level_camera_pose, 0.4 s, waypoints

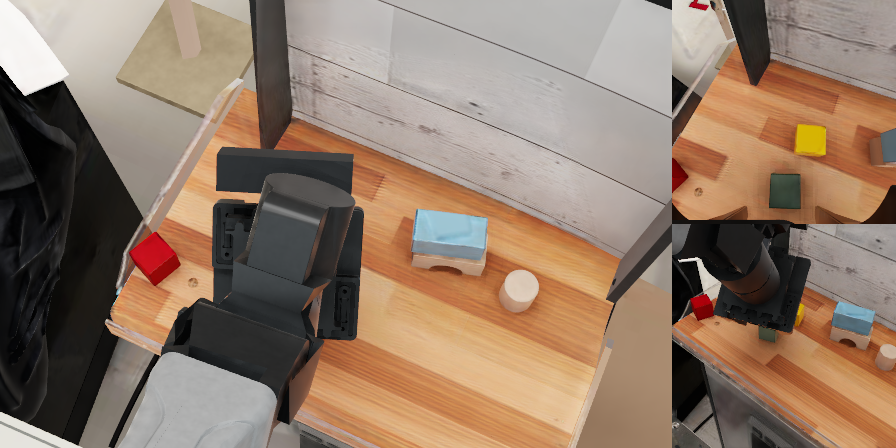R -36 739 238, 3 78 63, 100 0 -6, 59. Camera 780, 0 93 38, 100 0 0
R491685310503578563600500494059

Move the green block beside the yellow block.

R492690315505577563600501491059
